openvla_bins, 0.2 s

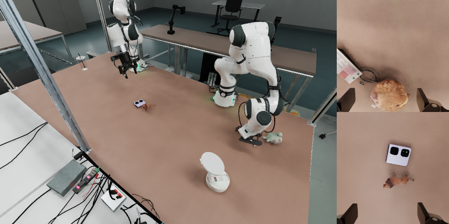R -271 -266 1220, 24 84 49, 62 -52 58, 89. L 527 151 1118, 18 34 92, -94 -22 26, 89. Camera 892, 0 -75 -66

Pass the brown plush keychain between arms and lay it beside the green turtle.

128 128 128 128 128 128 255 123 119 102 128 128 128 254
